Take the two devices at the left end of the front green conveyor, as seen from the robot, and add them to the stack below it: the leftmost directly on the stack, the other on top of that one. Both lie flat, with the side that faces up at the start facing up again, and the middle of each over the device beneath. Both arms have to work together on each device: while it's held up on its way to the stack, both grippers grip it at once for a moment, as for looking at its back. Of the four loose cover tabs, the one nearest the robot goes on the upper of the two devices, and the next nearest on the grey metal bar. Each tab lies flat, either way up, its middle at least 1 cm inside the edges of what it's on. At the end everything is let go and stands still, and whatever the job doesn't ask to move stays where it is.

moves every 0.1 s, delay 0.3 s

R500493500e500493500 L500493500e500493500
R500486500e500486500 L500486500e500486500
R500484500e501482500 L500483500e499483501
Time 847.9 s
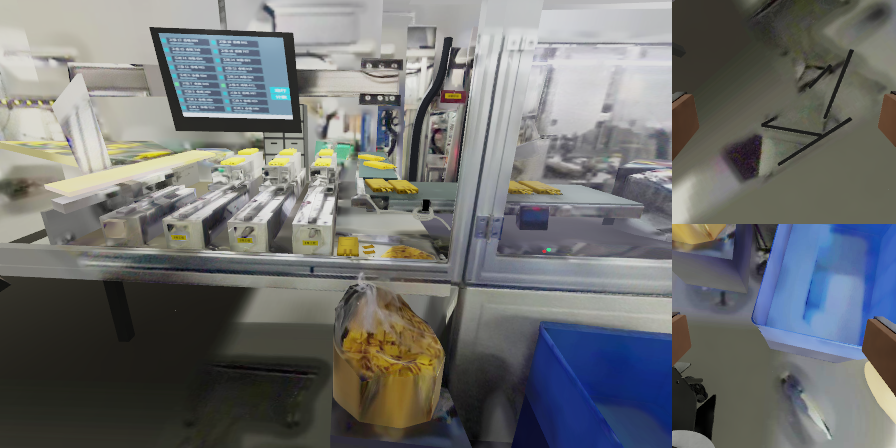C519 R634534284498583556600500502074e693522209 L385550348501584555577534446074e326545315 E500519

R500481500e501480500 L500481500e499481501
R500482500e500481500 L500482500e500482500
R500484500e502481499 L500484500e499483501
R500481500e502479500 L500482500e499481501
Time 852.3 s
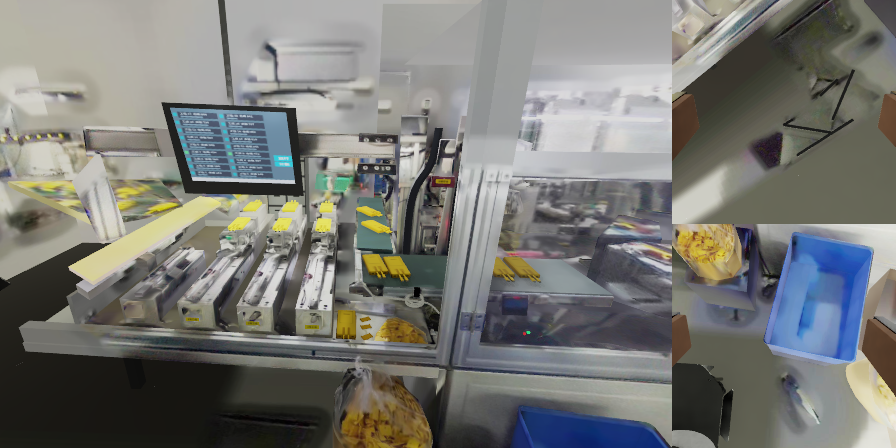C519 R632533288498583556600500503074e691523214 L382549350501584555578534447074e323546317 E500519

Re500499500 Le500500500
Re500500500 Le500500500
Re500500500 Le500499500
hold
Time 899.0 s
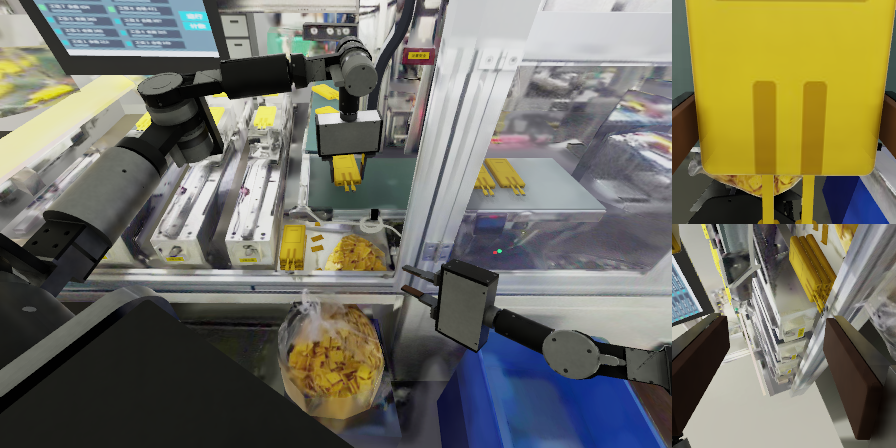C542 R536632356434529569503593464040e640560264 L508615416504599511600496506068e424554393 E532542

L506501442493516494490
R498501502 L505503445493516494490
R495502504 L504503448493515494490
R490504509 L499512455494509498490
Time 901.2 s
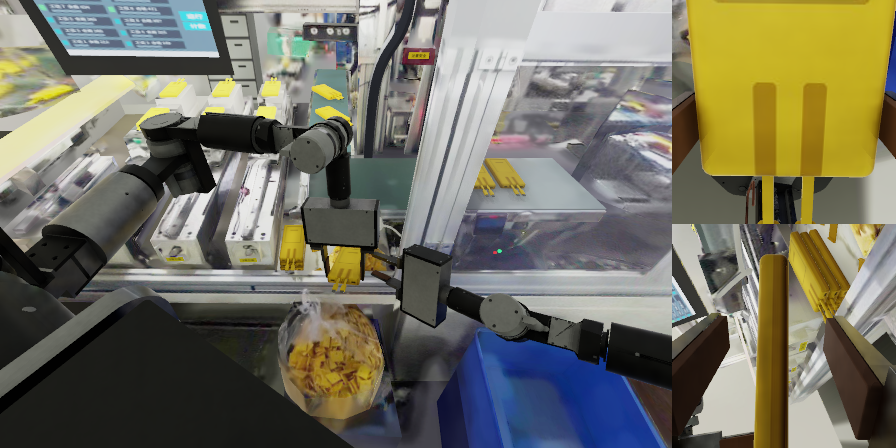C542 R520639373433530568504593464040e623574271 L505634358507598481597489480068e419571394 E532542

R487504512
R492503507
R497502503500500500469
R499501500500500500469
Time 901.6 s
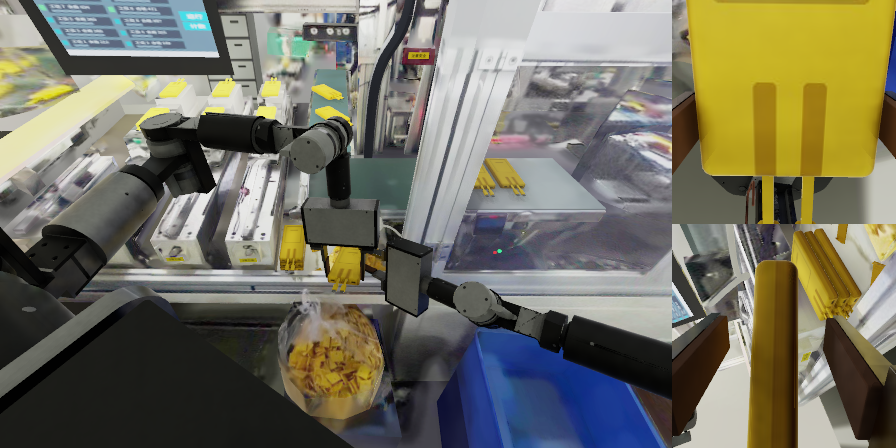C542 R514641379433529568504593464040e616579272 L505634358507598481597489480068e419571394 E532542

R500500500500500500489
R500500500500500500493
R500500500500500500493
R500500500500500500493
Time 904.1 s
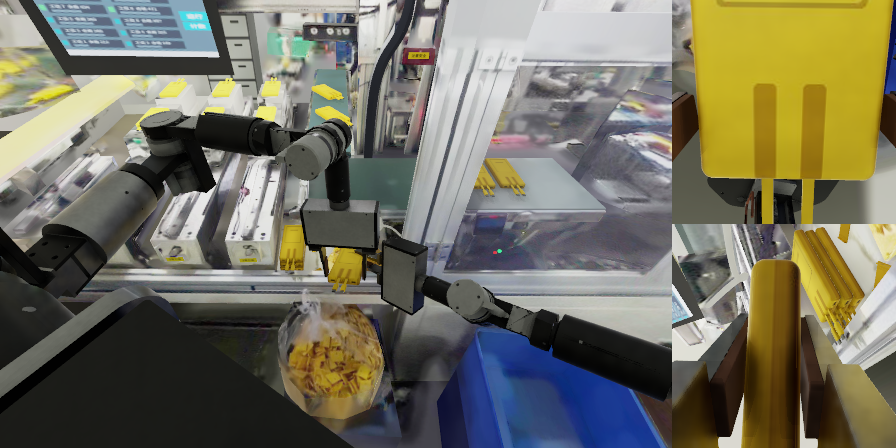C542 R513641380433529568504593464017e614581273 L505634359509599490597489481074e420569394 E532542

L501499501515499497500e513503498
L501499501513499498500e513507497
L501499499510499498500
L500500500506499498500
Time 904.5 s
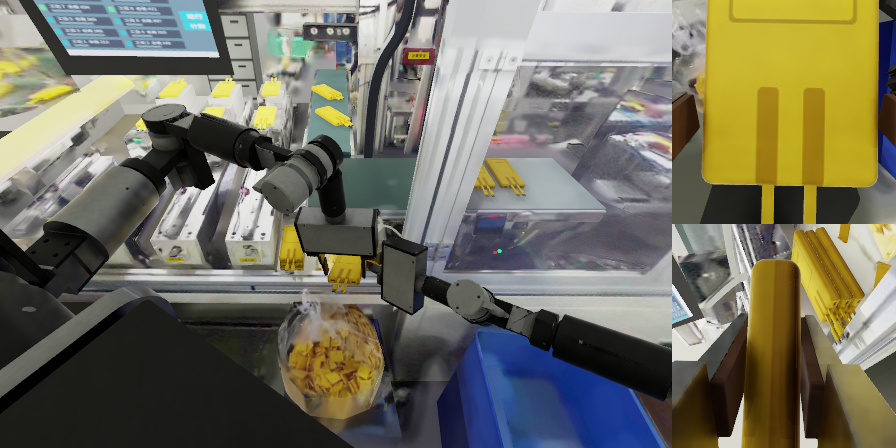C542 R513641380433529568504593464017e614581273 L505633360514598514597489481074e423567393 E532542

L500500500503500499500
L500500500502500500481e503508499
L500500499501500500481e502508499
L501501499500500500488
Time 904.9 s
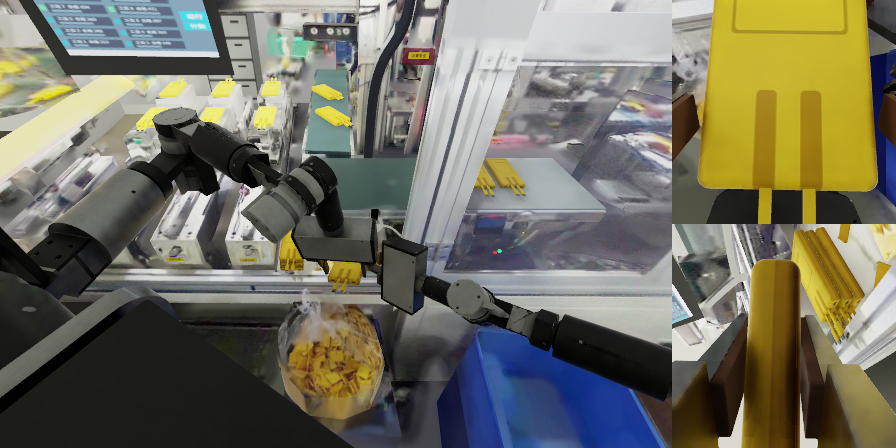C542 R513641380433529569504593464017e614581273 L505633360516596524597489480074e426568393 E532542

L500500500500500500489
L500500500500500500489
hold
hold
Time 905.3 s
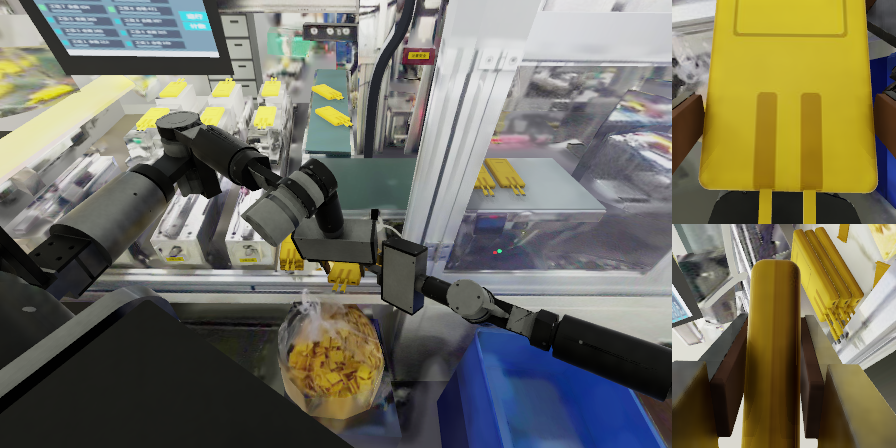C542 R513642380433529568504593464017e614581273 L505633360516596525597489481068e427569392 E532542

hold
hold
R500500500500500500524
R500500500500500500524
R500501500500500500509
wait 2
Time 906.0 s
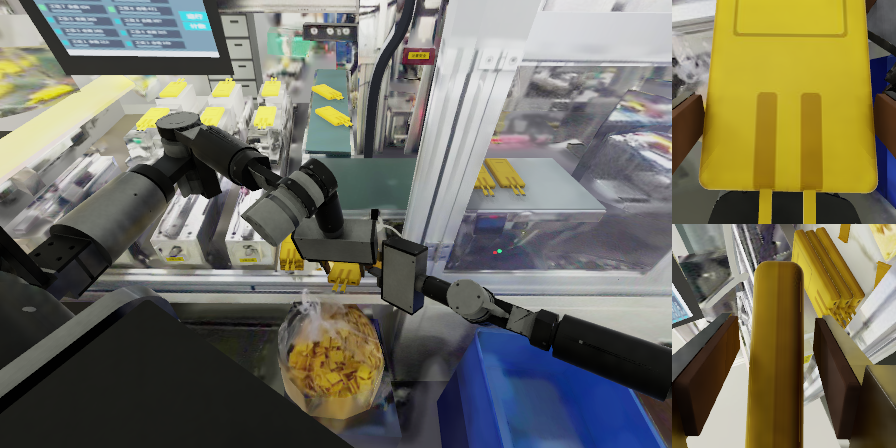C542 R513641380433529569504593465040e614581273 L505633360516596524597489481068e427570392 E532542

hold
R503499497
R505498494
R511496489
R517493484 Le500512499
R524490478 Le501515499
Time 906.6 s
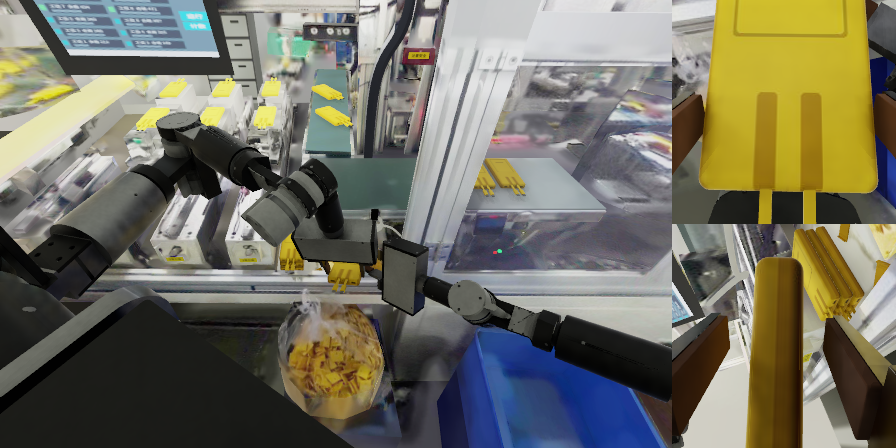C542 R514641379433529569504593465040e617579272 L505633360516596524597489481068e427570392 E532542

R529488472
R531488471 L497501502
R532488470e538482484 L495503504501499500490
R526490477e531488485 L489507509502496501490e494519499
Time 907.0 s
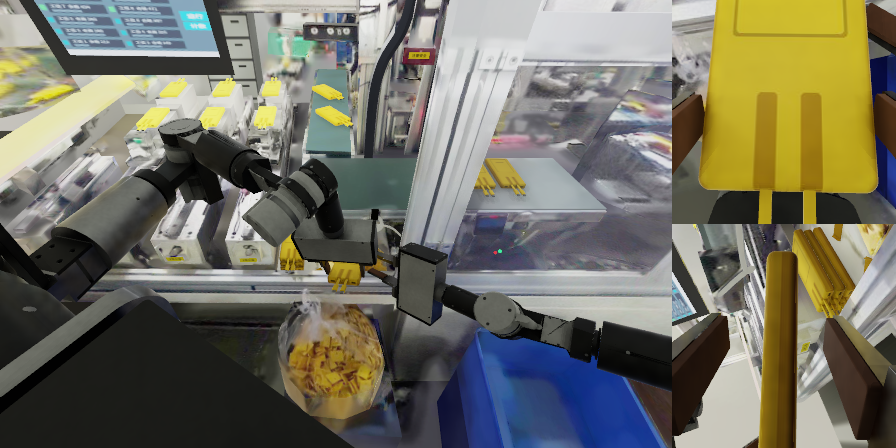C542 R523637369433529568504593465040e627571269 L505633360516596524597489480068e427573392 E532542

R520492482 L484510514503495502490e490523499
R513495488 L478515518504494502490
R509497493 L473518523504491503490
R504498497 L467522527505490503490
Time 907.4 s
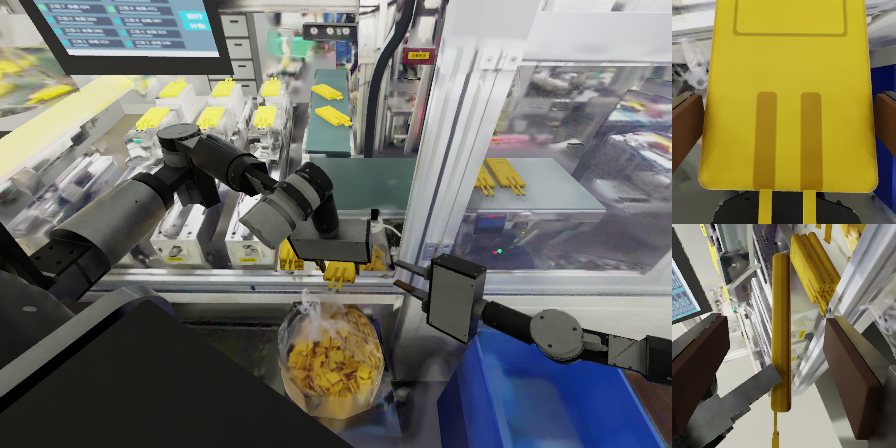C542 R534632358433529568504593464040e639564264 L501636364513595528598491484068e423578392 E532542

L463523532507489504490e472553490
L464527528505489504490e471529494
L465524530505489503490
L470521528505492503490
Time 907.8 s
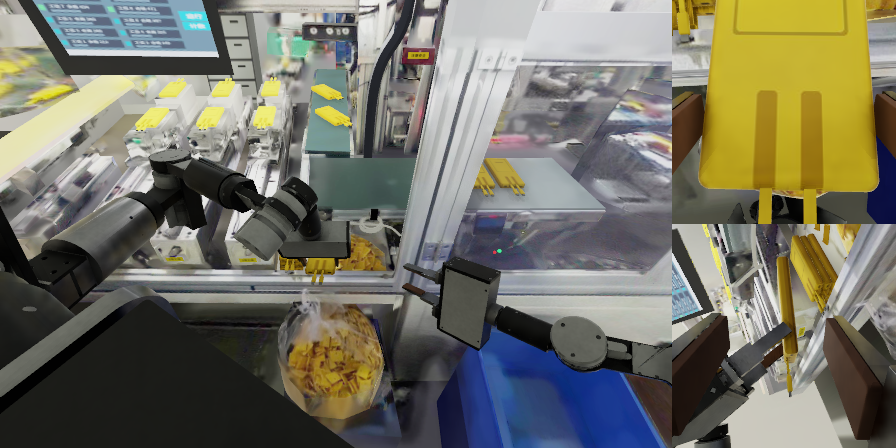C542 R536631356433529568504593464040e643562262 L487644376504592538600496498068e414590391 E532542

L478517527506496503490
L482516528507499502490e478518492
L484516528508501501490e476520491
L485516526507502501490
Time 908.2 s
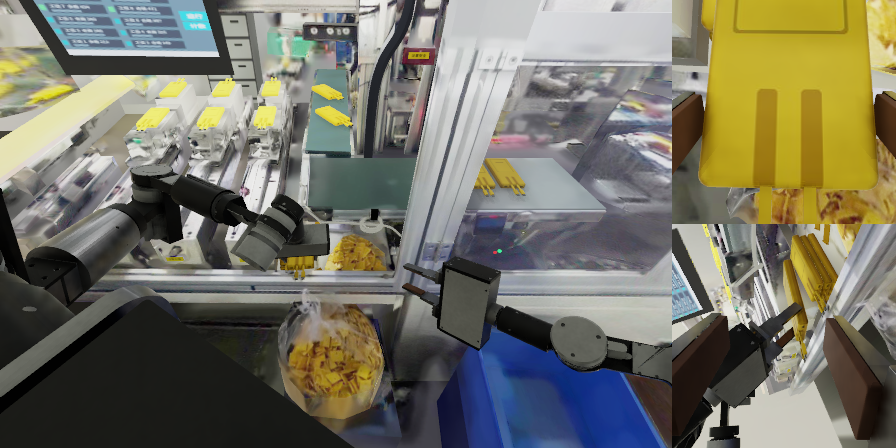C542 R536631356433529569504593464040e643562262 L476653389497589546600500508068e402597389 E532542

L486514526507501501490
L489512521506500501490
L492509515504500502490e490515492
L494507510e492517492
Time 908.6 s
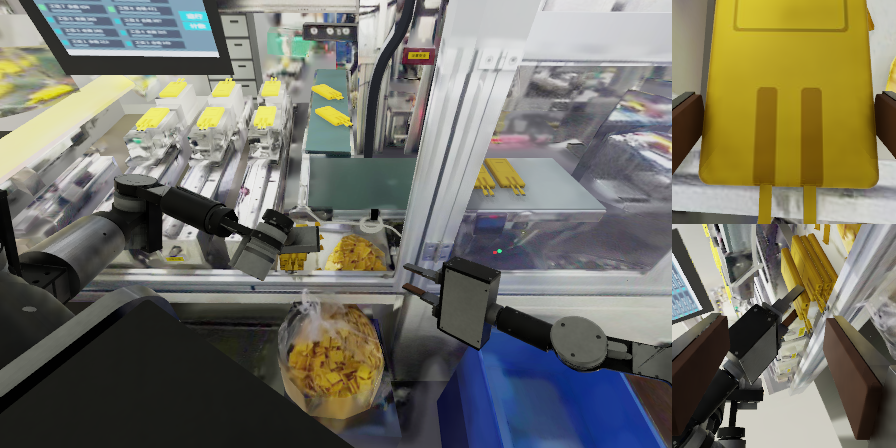C542 R536631356433529569504593465040e643562262 L471659401498583556600499505068e394601387 E532542

L495507505
L496506504
L497506505
L497505505
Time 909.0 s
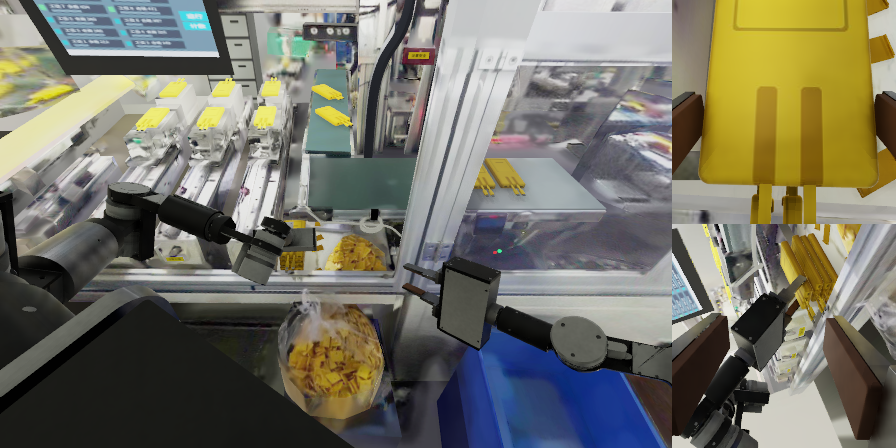C542 R536631356433529569504593465040e643562262 L470663406498581559600500504068e391604385 E532542

L496505504e495514492
L496503502500500500514e495514492
L497502499500499500507
L497500500
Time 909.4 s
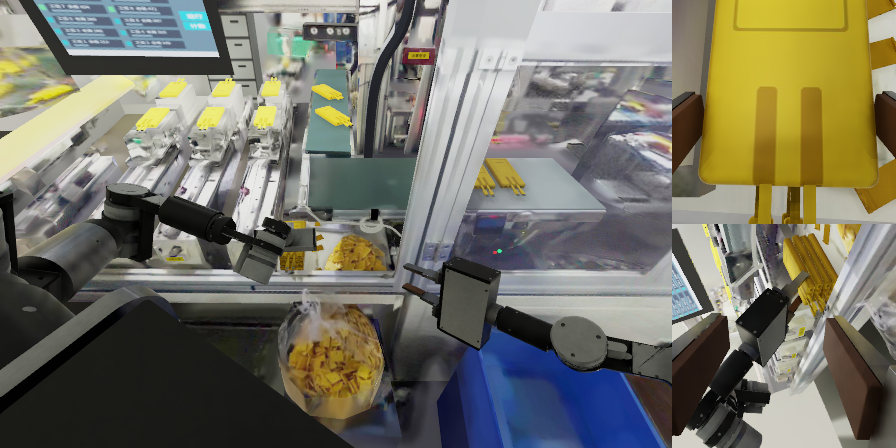C542 R536631356433529569504593465040e643562262 L469665408498581559600500504068e390605385 E532542

L497501500
L497501500
L497501500
L498500500
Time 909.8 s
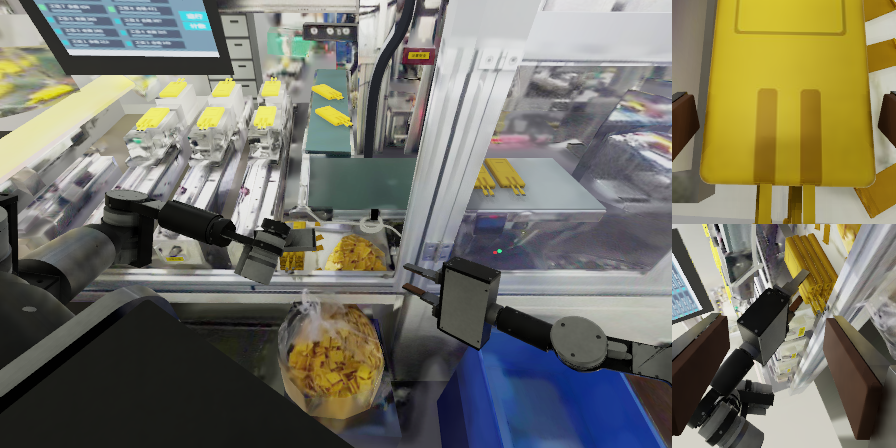C542 R536631356433529569504593465040e643562262 L469665408498581559600499504074e389607383 E532542

hold
hold
hold
L500497497
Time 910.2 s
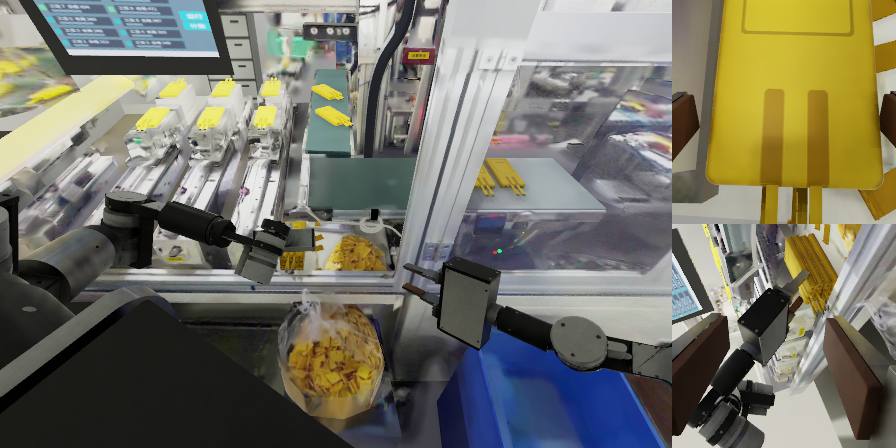C542 R536631356433529569504593465040e643562262 L469665408497581559600500505074e389608383 E532542

L501494495
L503488490
L504483485
L512488487e517511497
L520493490e523514496
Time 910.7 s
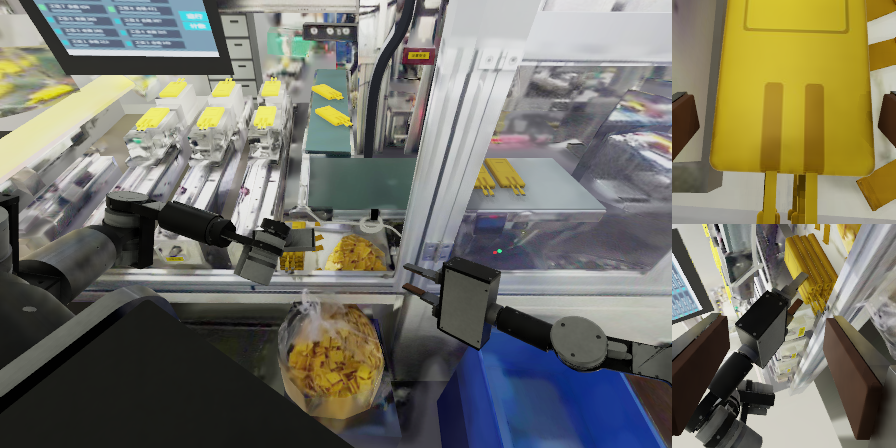C542 R536631356433529569504593465040e643562262 L469662406497581559600500505074e391608383 E532542

L520499492498501500469
L519501495498501500469
L519503497495502500489
L519505497490504500500e509503499
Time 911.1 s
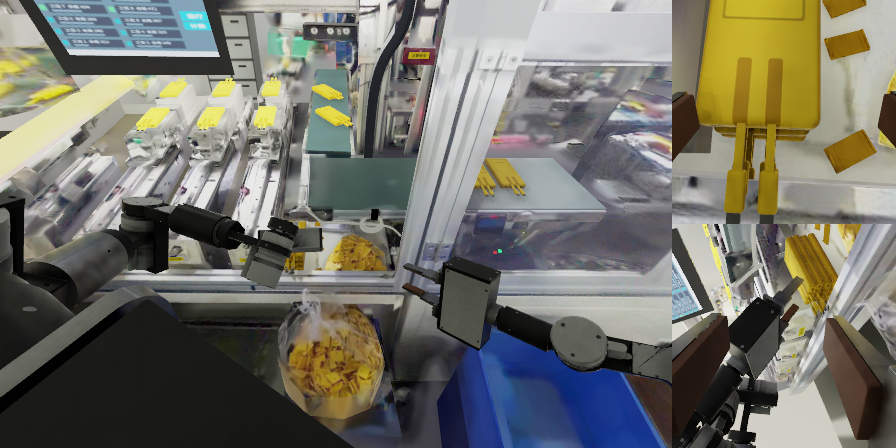C542 R536631356433529569504593465040e643562262 L475659401497581558600500505055e398611383 E532542

L518505498489504500500e508503499
L518506498489504500500
L513503499493503500500
L507501500496501500500
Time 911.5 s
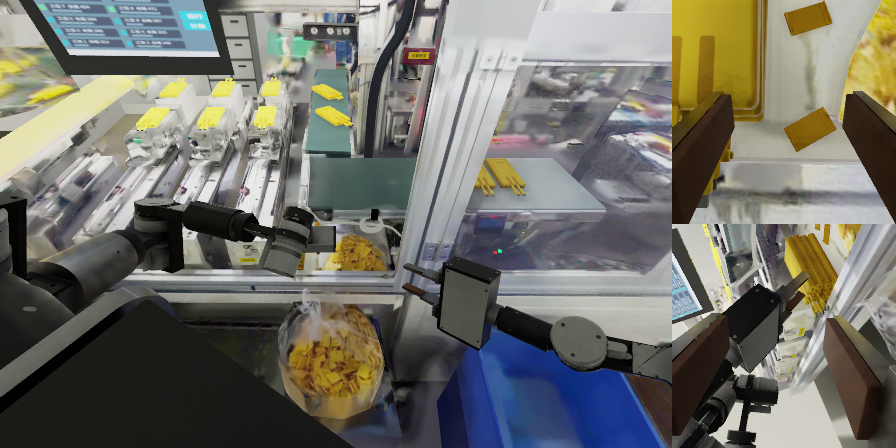C542 R536631356433529569504593465040e643562262 L484661399500588548600501500045e404611383 E532542

L503501500
hold
hold
hold
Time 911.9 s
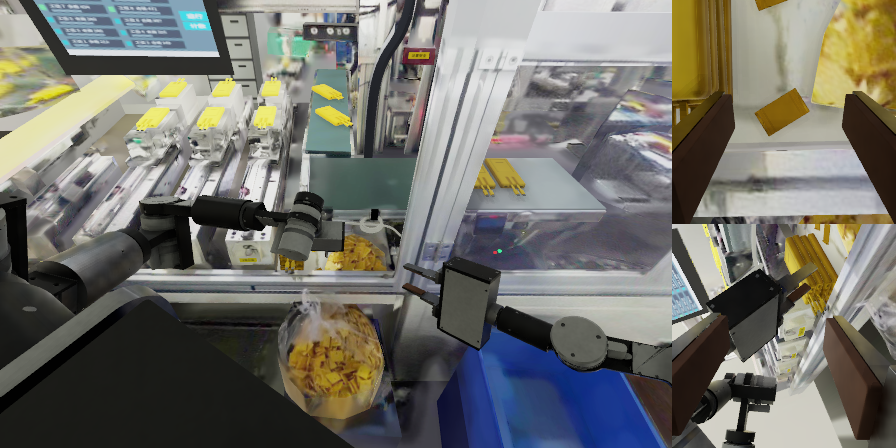C542 R536631356433529569504593465040e643562262 L488662399501592540600501497044e406610383 E532542

L501503499499500500505
L501506499497500500505
L501512499493500500500
L501517498490500500500
L501521498489500500500
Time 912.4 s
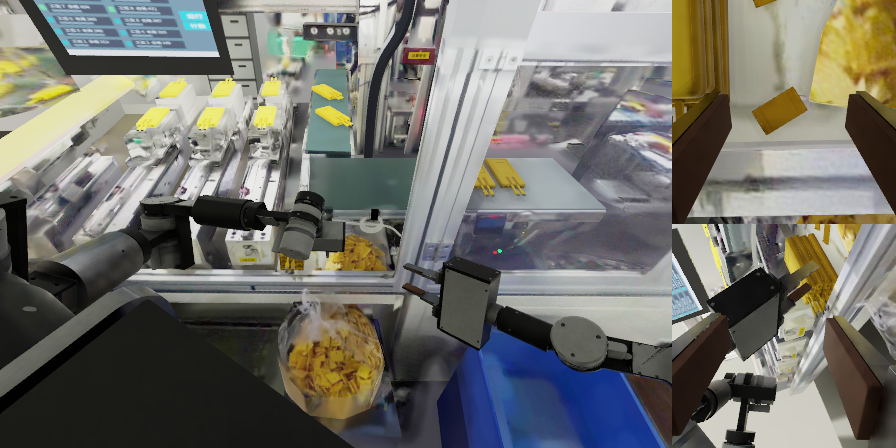C542 R536631356433529569504593465040e643562262 L488663399501592538600501497049e406611383 E532542

L501523498487499500500
L500518498489499500500
L499513499492499500500
L497511499493498500500
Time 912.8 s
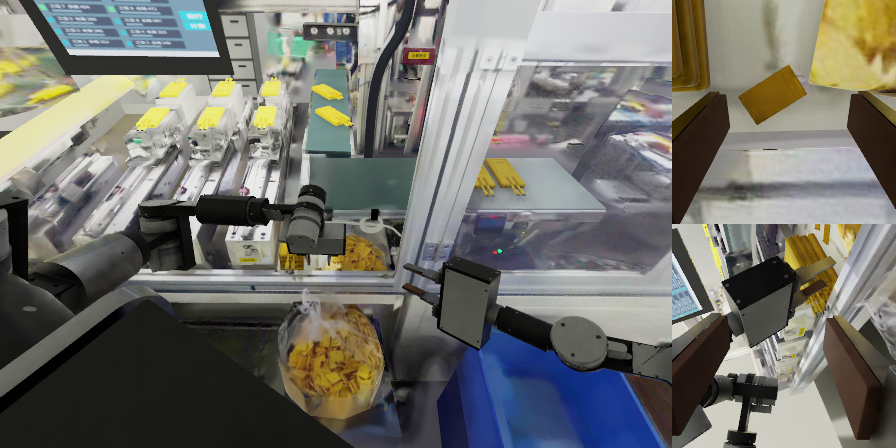C542 R536631356433529569504593465040e643562262 L489672398501598521600500497049e405612382 E532542

L496510498492497500500
L496509499492497500500
L496509499492497500500
L497508499495498500500
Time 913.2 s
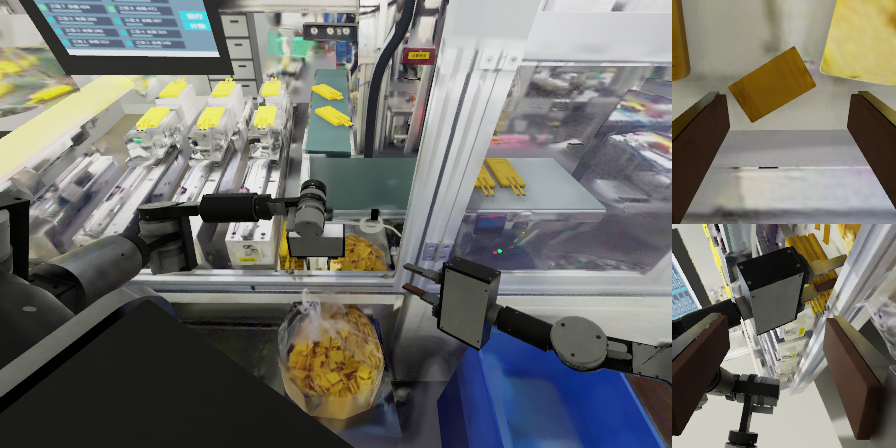C542 R536631356433529569504593465040e643562262 L488677397500600509600500500049e405613382 E532542

L499506500
L500504502
L500503503
L500500500
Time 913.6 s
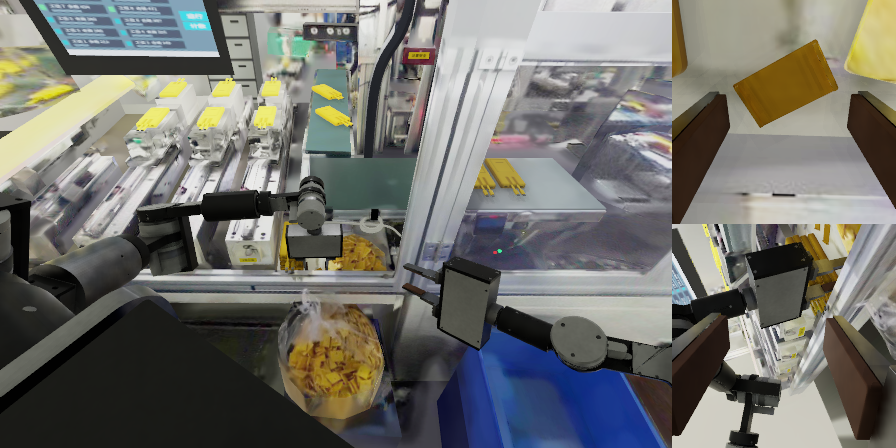C542 R536631356433529569504593465040e643562262 L487680397500600501600500503049e404614381 E532542

hold
hold
hold
hold
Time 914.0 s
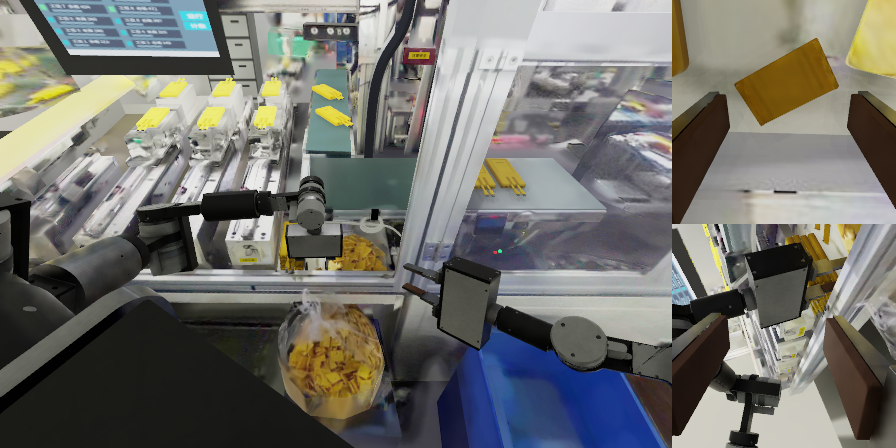C542 R536631356433529569504593465040e643562262 L487680397500600501600500503049e404614381 E532542

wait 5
L500501500
L500502501
L499502501
L499502500499500500500
hold
L500501501
L500501502
L500501502
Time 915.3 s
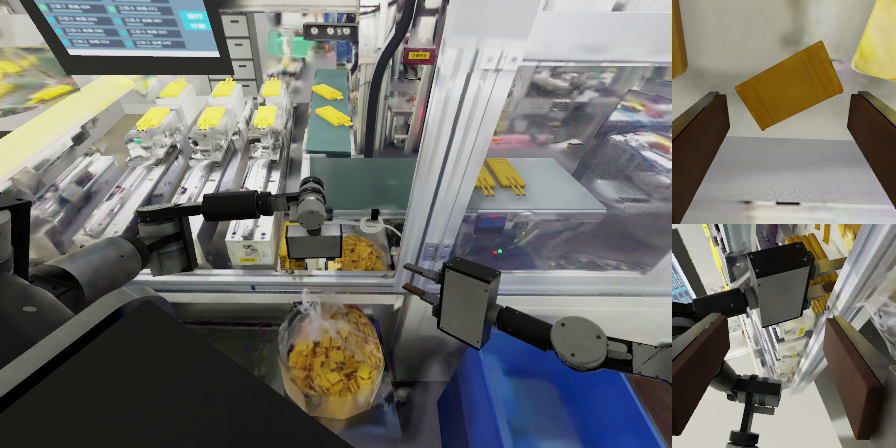C542 R536631356433529569504593465040e643562262 L486680397500600500600500503049e404614381 E532542

L500502502
L500501502
L500501502
L500501503
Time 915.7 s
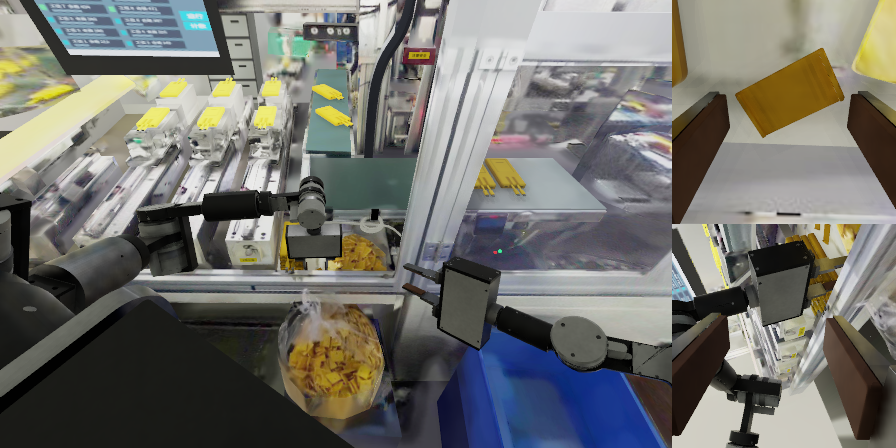C542 R536631356433529569504593465040e643562262 L486681398500600500600500503049e404614381 E532542

L500500502
hold
hold
hold
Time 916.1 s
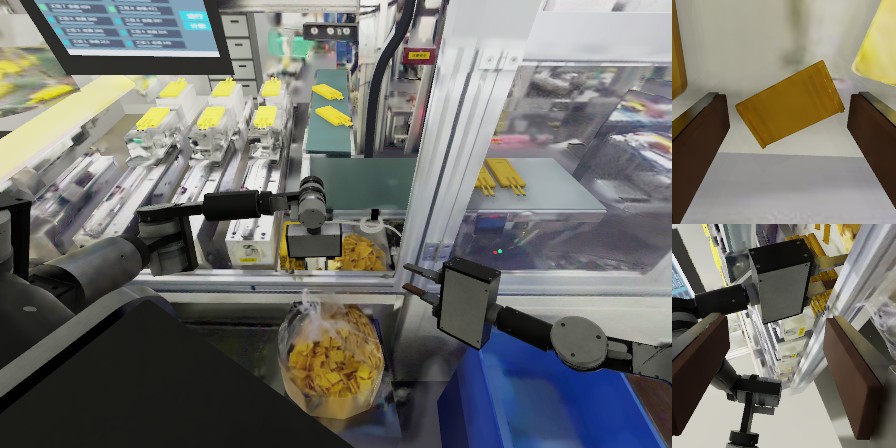C542 R536631356433529569504593465040e643562262 L486681398500600500600500503049e404614381 E532542

hold
L500500500500501500475
L500500500500501500475
L500501500500500500482
L500501500500500500482
L500500500500500500482
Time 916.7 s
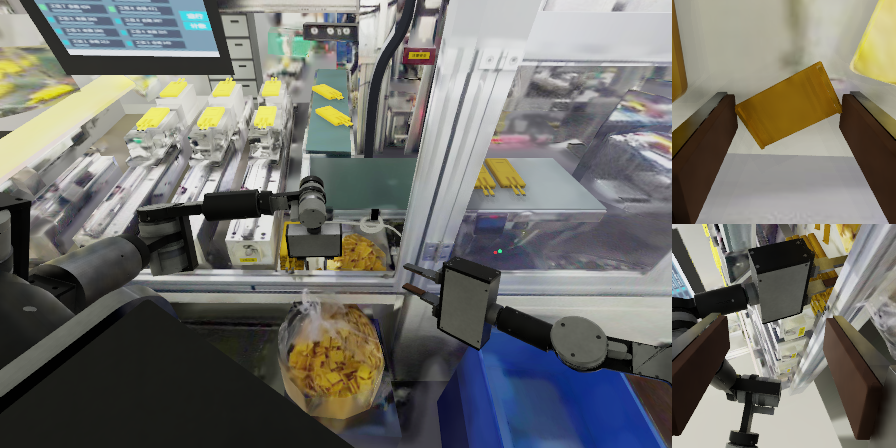C542 R536631356433529569504593465040e643562262 L486681398500600500600500502042e405614381 E532542

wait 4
L500496500501500500490
L500492500503500501490
L500489500505500501490
L501487500506500500490
L501486500509500500490
L501485500512500500490
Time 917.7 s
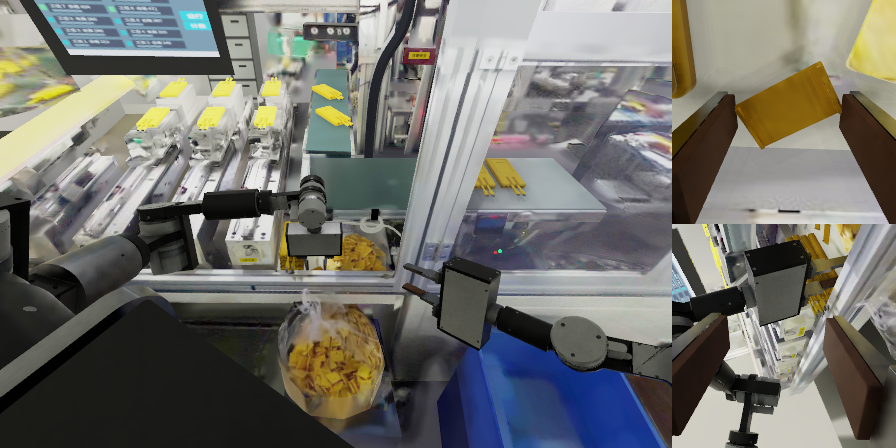C542 R536631356433529569504593465040e643562262 L487678398499600505600501502042e405613382 E532542

L501484500513501500490
L501484499514501500490
L500485499513500500490
L500486499512500500490
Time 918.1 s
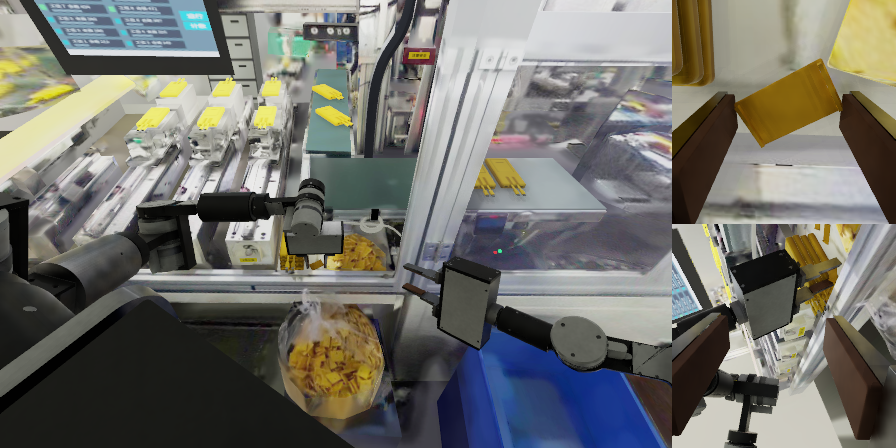C542 R536631356433529569504593465040e643562262 L487671399499598522600500502042e405612382 E532542

L500485497515501500490
L499483496517501501490
L498487497515501501490
L498490498513501500490
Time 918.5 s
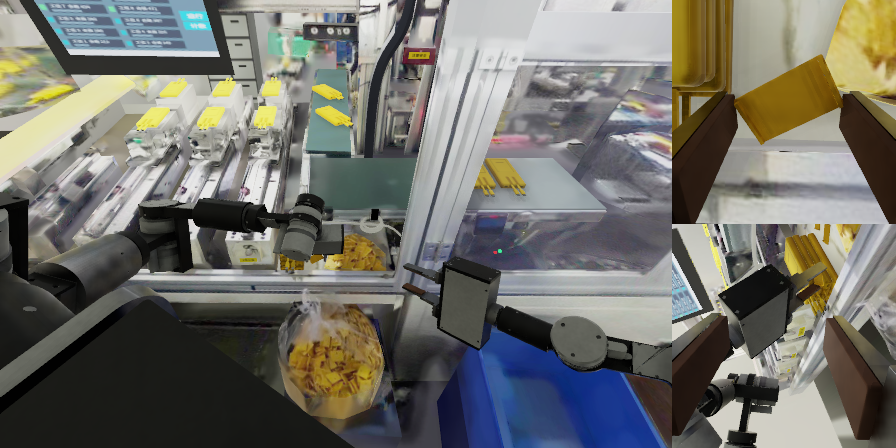C542 R536631356433529569504593465040e643562262 L486664398499590543600500502042e406612382 E532542

L493493501508500500490
L489495503504500500490
L480497507504500500490e479508495
L471500511503499500490e469509493
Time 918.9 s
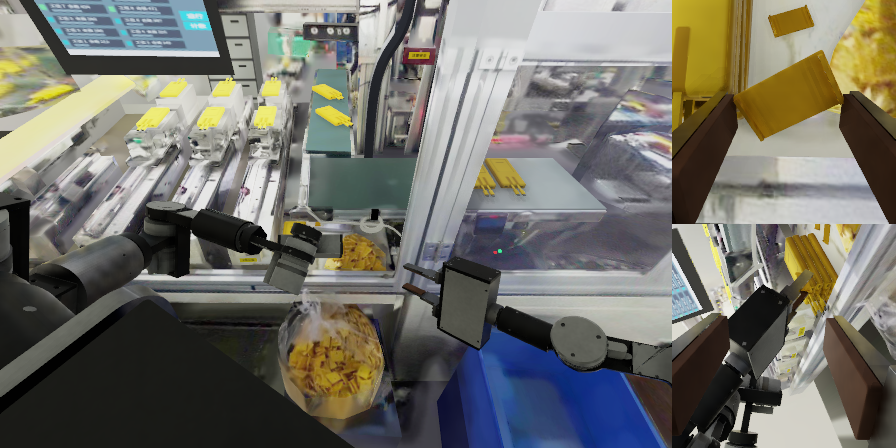C542 R536631356433529569504593465040e643562262 L485659398499580559600500501042e406614381 E532542

L472502510502499500490
L477501509502499500490
L485504509
L492506508
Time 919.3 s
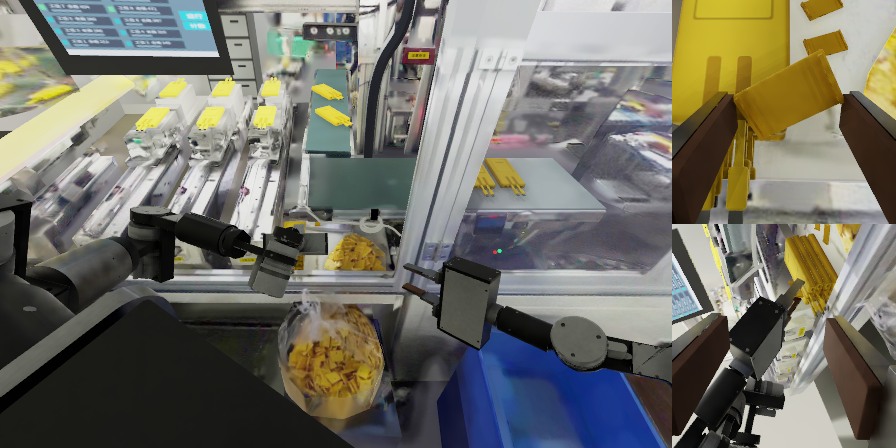C542 R536631356433529569504593465040e643562262 L475659402499577563600500502042e398615380 E532542

L495505507e492510493
L497505506e494512492
L498504502500500500514
L499501501500500500511
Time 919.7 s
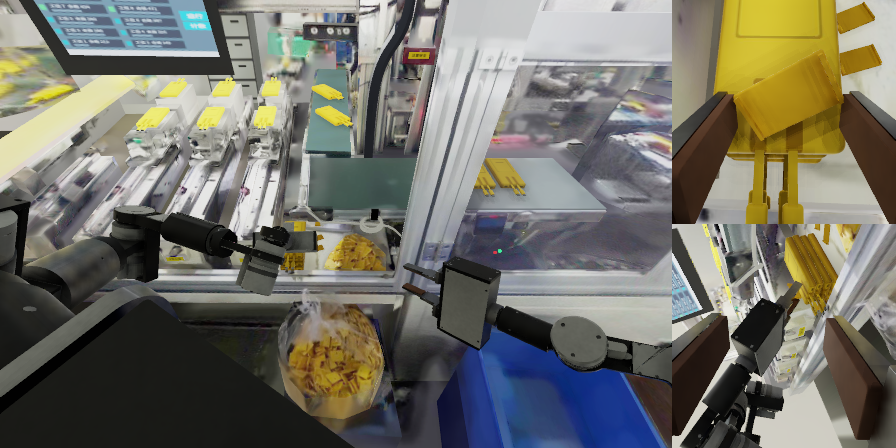C542 R536631356433529569504593465040e643562262 L470660406499577564600500502042e391615379 E532542

hold
hold
hold
hold
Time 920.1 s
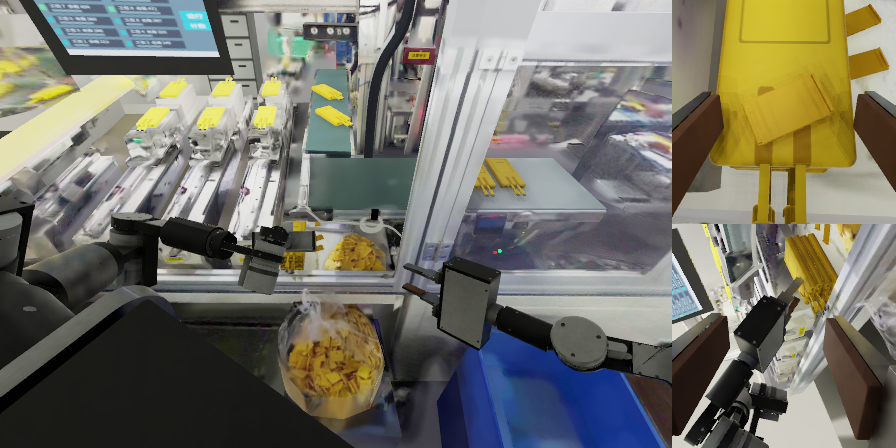C542 R536631356433529569504593465040e643562262 L470661406499577564600500503053e390617378 E532542

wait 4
L500497497
L500494494
L503487489502500500500
L506482485503499500500
L510481484505498500500e527514494
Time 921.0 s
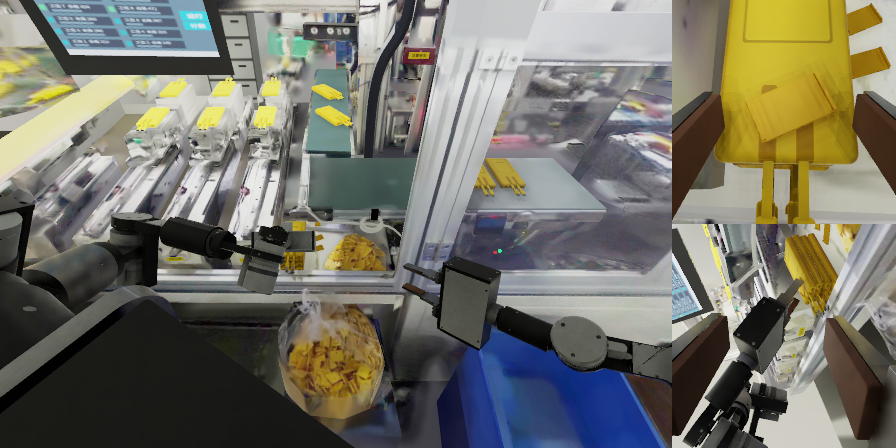C542 R536631356433529569504593465040e643562262 L469660405498577564600500502053e392618378 E532542

L512480484507497500500e533517491
L510488487505498500500
L508493492503499500500
L503496496
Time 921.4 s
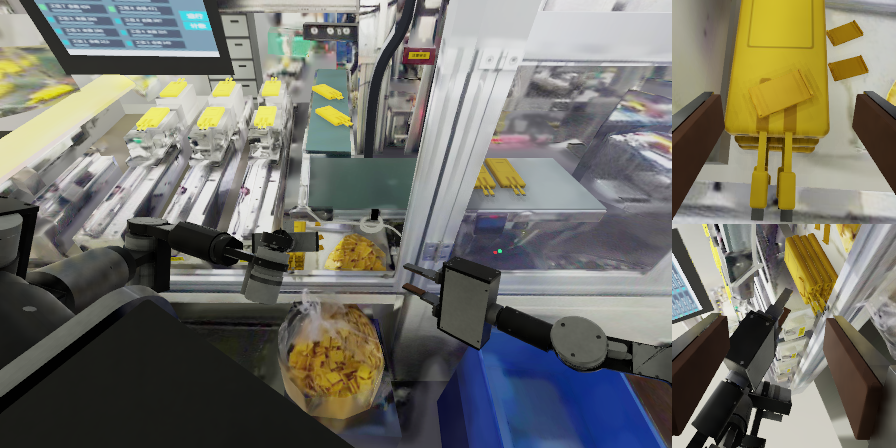C542 R536631356433529569504593465040e643562262 L472651399495571570600501506053e400621377 E532542

Le501505497
Le499504497
hold
hold
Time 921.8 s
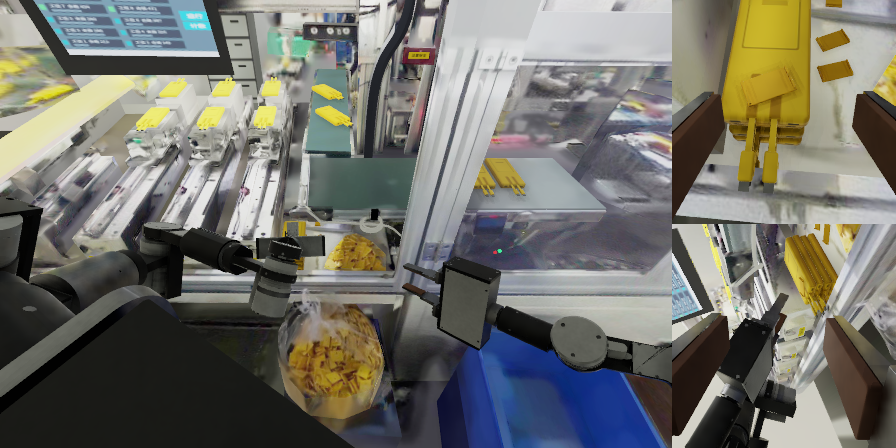C542 R536631356433529569504593465040e643562262 L474649397494569572600501507053e405623375 E532542

hold
hold
hold
hold
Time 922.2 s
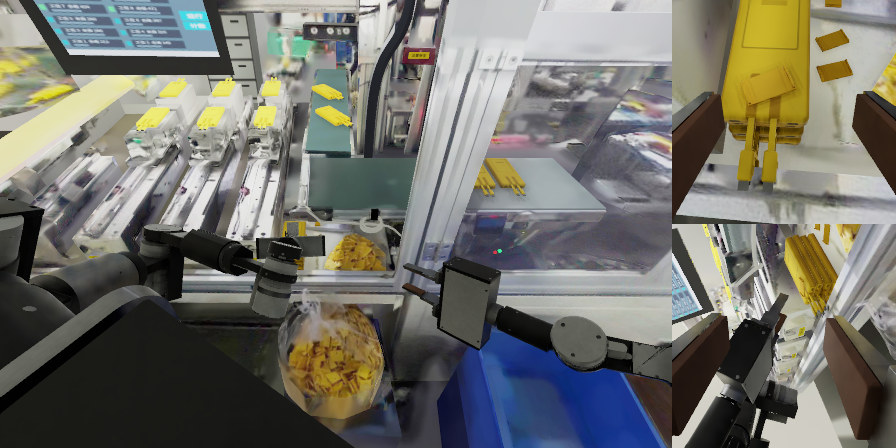C542 R536631356433529569504593465040e643562262 L474649397494569572600501507053e405623375 E532542

hold
hold
hold
hold
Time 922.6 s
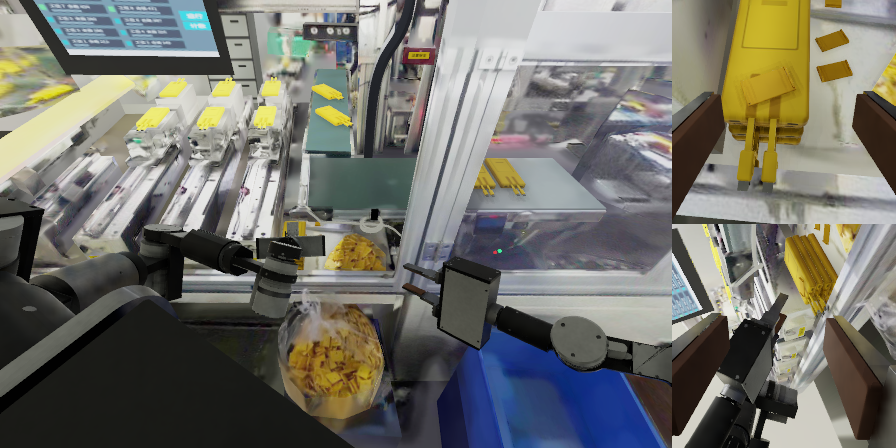C542 R536631356433529569504593465040e643562262 L474649397494569572600501507053e405623375 E532542

hold
hold
hold
hold
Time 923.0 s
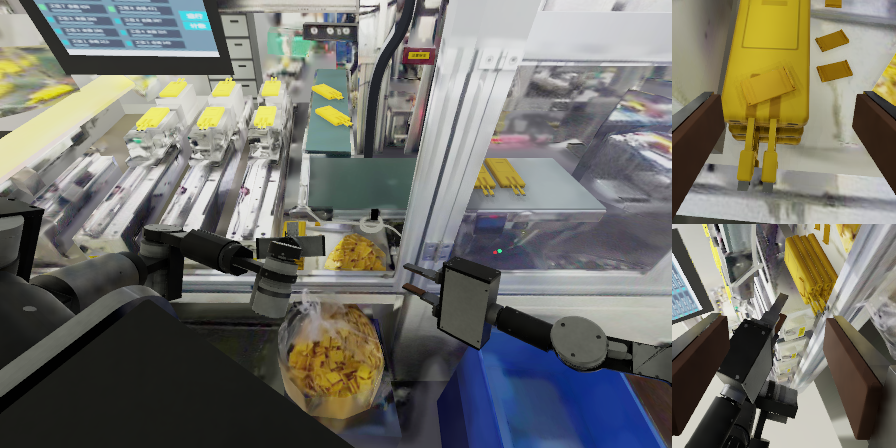C542 R536631356433529569504593465040e643562262 L474649397494569572600501507053e405623375 E532542

done
